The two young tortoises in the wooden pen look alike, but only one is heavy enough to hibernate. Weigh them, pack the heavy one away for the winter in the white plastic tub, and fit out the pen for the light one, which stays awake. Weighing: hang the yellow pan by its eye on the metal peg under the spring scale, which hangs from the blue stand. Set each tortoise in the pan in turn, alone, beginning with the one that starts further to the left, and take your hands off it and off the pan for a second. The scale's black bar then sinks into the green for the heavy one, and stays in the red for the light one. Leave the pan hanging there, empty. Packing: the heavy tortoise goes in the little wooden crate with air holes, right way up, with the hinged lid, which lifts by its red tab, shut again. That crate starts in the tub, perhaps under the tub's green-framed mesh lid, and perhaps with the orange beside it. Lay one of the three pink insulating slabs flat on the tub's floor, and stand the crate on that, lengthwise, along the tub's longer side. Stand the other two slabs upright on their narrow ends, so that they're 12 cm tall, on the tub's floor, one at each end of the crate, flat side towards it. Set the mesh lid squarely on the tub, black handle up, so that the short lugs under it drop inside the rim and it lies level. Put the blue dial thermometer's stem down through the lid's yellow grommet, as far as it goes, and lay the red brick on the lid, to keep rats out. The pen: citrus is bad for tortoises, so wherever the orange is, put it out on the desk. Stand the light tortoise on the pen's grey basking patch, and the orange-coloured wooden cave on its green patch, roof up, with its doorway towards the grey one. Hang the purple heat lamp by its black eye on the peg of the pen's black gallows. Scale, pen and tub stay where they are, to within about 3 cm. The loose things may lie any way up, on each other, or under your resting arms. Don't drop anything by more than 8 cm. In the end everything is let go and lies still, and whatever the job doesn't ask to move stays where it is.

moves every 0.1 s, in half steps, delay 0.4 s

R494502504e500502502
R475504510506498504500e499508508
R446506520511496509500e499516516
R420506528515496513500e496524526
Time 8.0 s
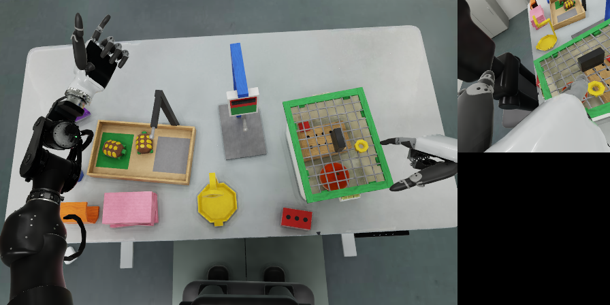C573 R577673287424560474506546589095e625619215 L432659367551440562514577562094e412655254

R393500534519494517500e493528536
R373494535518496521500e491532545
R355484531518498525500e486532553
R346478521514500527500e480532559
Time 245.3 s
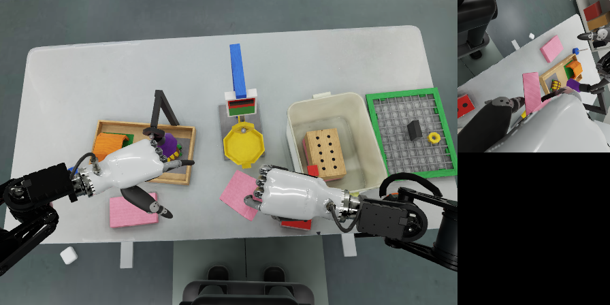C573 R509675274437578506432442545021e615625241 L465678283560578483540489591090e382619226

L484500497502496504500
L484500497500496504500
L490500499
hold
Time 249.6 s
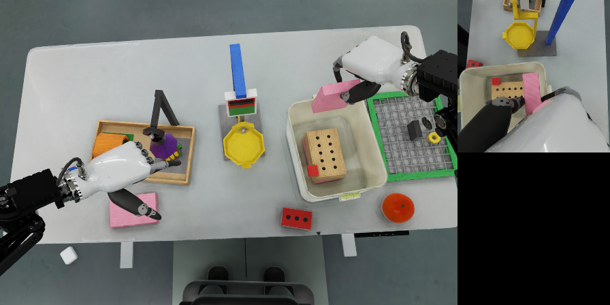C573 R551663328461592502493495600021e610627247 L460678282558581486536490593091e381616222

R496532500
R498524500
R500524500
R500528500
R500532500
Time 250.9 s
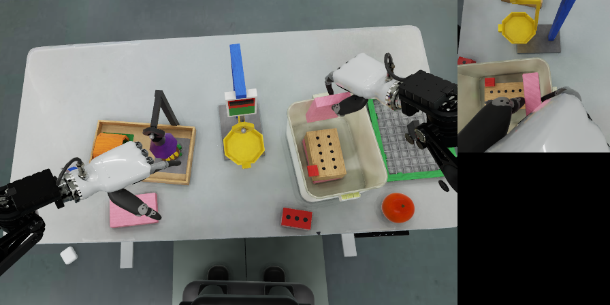C573 R550678328461592502493495600021e610633247 L460678282558581486536490593091e381616222

R502530500
R500532500
R500532500
R500528500
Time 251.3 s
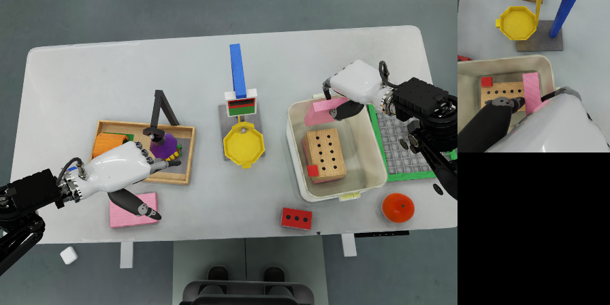C573 R550684328461592502493495600021e610635247 L460678282558581486536490593091e381616222

R500526498
R500524498
R500524500
R500522500
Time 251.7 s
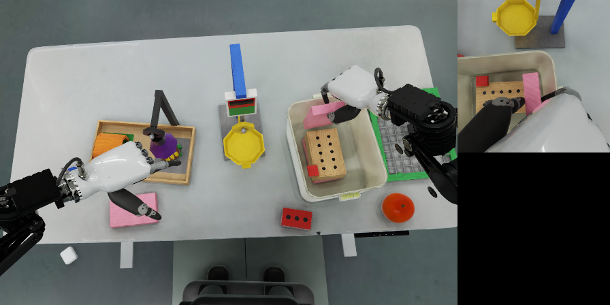C573 R551690328461592502493495600021e609637247 L460678282558581486536490593091e381616222

R498520500
R500518498
R500516498
R500514500
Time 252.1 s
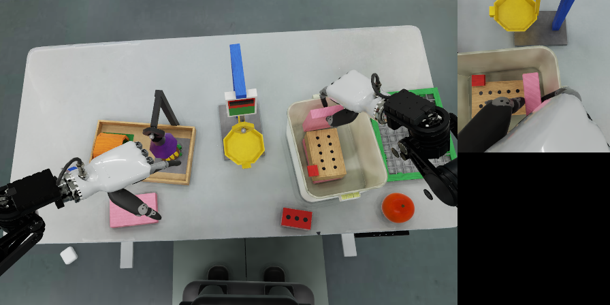C573 R551694328461592502493495600021e609639246 L460678282558581486536490593091e381616222

R498508500
R498508500
R500510500
R500512500
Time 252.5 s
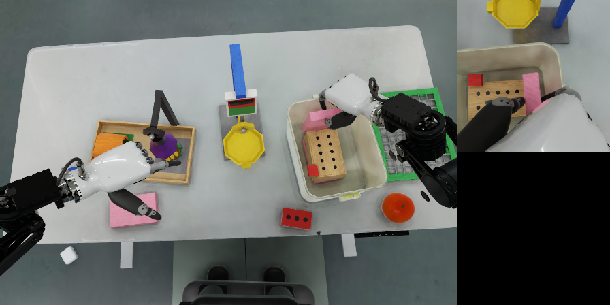C573 R551697328461592502493495600021e608640246 L460678282558581486536490593091e381616222

R500510500
R500510500
R500510500
R500512498
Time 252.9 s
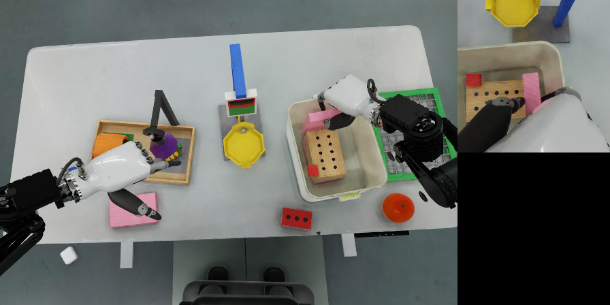C573 R550698328461592502493495600021e608641247 L460678282558581486536490593091e381616222

R500512498
R500512498
R500510500
R500510500
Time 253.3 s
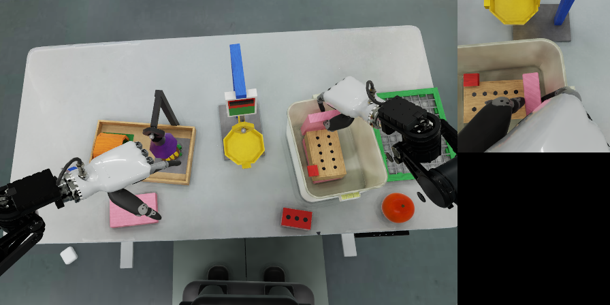C573 R550700328461592502493495600021e607642247 L460678282558581486536490593091e381616222

R500506500500498500524
R500504500500498500524
R500500500500500500516
hold
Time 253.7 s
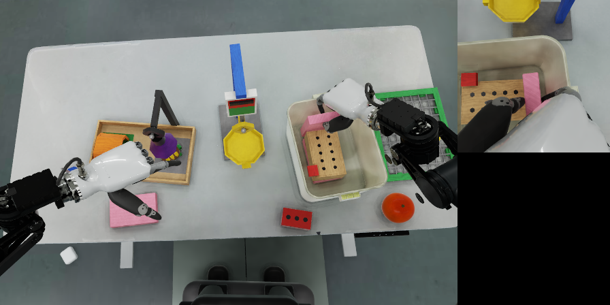C573 R551702328461592502493495600021e607643247 L460678282558581486536490593091e381616222

hold
hold
hold
hold
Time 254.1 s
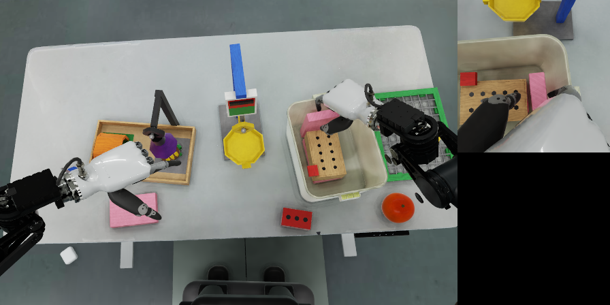C573 R550703328460592501493495600038e607642247 L460678282558581486536490593091e381616222

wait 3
R508480501
R516460499
R515442489
R510438477
R501444460
R496452448
R492466443
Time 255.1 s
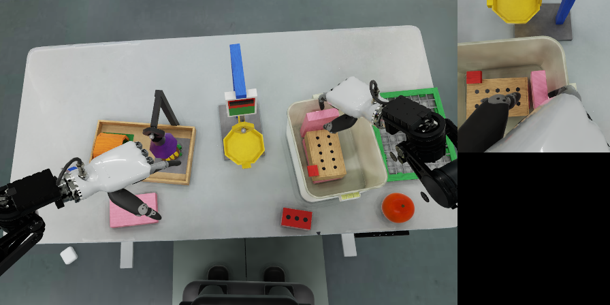C573 R552696327460592501493496600038e610640245 L460678282558581486536490593091e381616222

R494474449
R498488472
R503498490
hold
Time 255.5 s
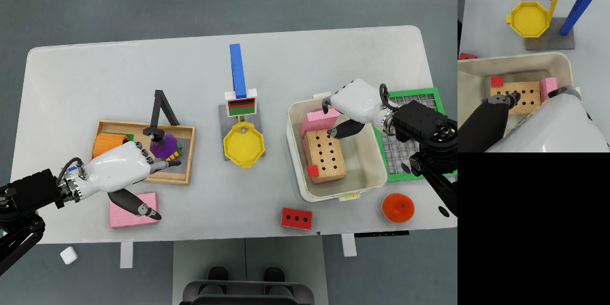C573 R551686318460592502493495600038e614635240 L460678282558581486536490593091e381616222

hold
hold
L498508500500498502500e500502500
L488532499497494510500e498508500
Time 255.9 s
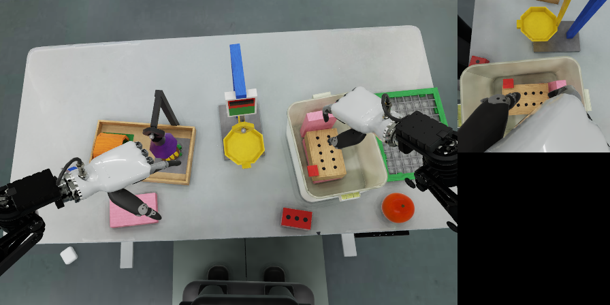C573 R550684314461592502493495600038e617634237 L460678282558581486536490593091e381616222

L476564496493488518500e498516500
L465588491490482525500e498524502
L453604486490478531500e496532498
L443608484491478535500e496538494
L434606477493476538500e497540490
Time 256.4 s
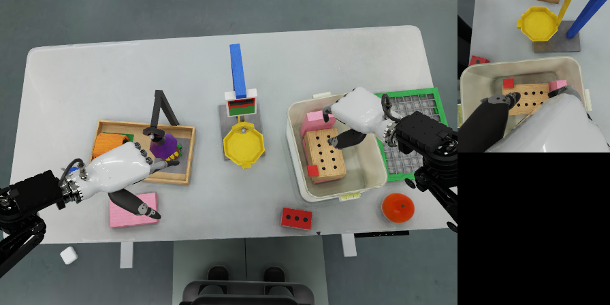C573 R550684314461592501493495600038e617634237 L457684283553584488532494595091e381618221

L428596475497476538500e497540486
L426582474499476538500e497538480
L430564475501478534500e498536478
L440546477504482528500e498530478
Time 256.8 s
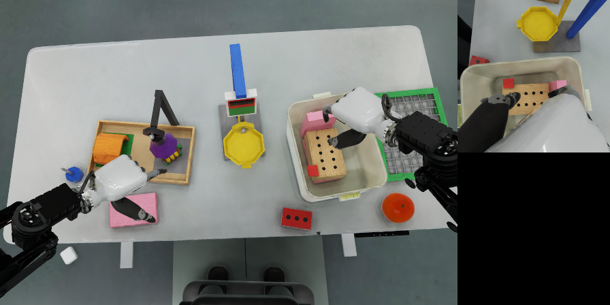C573 R550684314461592501493495600038e617634237 L444704282530595492515503599091e380624220

L451532480502488522500e499522482
L473520484501494512500e499514488
L491508491e500506494
L500504496
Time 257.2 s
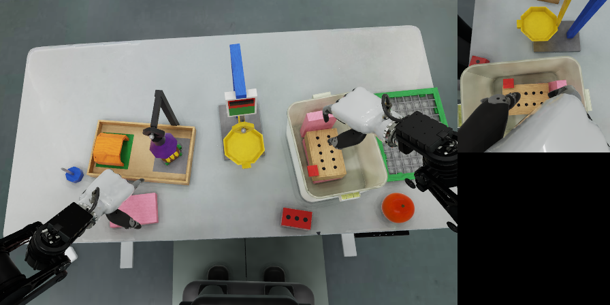C573 R550684314461592501493495600038e617634237 L429717279506600498498502600091e380630217

hold
hold
hold
hold
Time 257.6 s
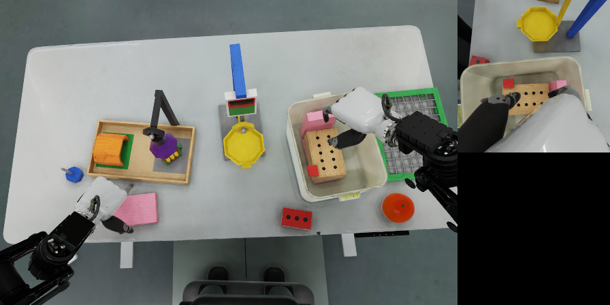C573 R550684314461592501493495600038e617634237 L425719277500600499496501600091e380632215

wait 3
L502514500
L504526500500498500500
L506530496
L506522496
L502518496
L500516496
L500518496
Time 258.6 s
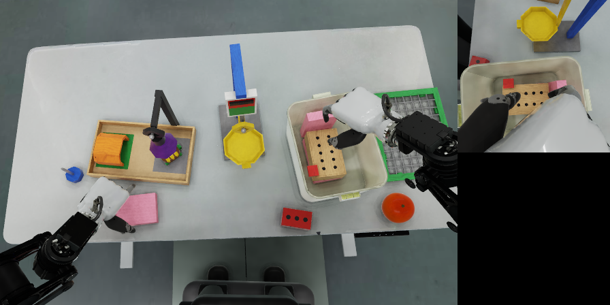C573 R550684314461592501493495600038e617634237 L426723277500600499495501600091e380635215

L500518498
L500518498
L500512496
L500506496500500500465
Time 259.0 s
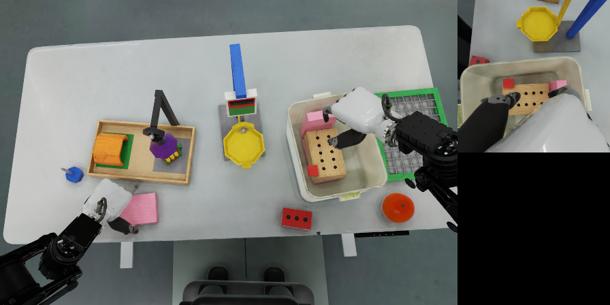C573 R550684314461592501493495600038e617634237 L426726277500600499495501600091e381638216

L500502498500500500465
L500502498498500500485
L500502496498500500487
L500502496498500500487
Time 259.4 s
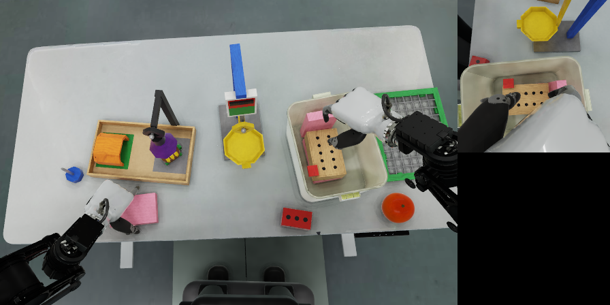C573 R550684314461592501493495600038e617634237 L426728277500600499495501600074e381639216

L500502498500500500487
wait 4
L504480496498502498490
L508458497498504494490
L521440508503510486490
L533436511504514478490
L521458510503508486490
